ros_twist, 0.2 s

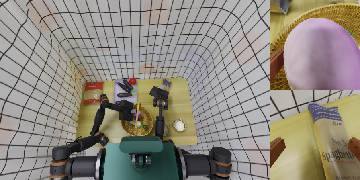R 557 -209 84, 69 -33 -65, -44 -90 -1, 72. L 328 16 122, -6 -70 -71, -100 8 0, 62. Camera 68 19 1155, 41 0 -91, -1 -100 -1

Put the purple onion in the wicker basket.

right_twist: {linear: {x: 0.000, y: 0.000, z: 0.000}, angular: {x: 0.00, y: 0.00, z: 0.00}}
right_gripper: {position: 0.072}
left_twist: {linear: {x: 0.000, y: 0.002, z: -0.057}, angular: {x: 0.00, y: 0.00, z: 0.00}}
left_gripper: {position: 0.057}
